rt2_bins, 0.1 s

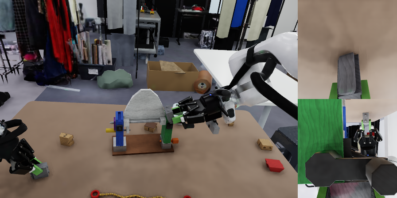R 518 -103 173, -13 93 -34, -99 -14 0, 48. L 374 346 40, 17 -47 -86, 94 35 0, 25. Camera -115 16 593, 87 -3 -49, -1 -100 6

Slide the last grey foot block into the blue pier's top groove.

0 129 128 128 128 128 128 116 128 128 128 128 128 128 255
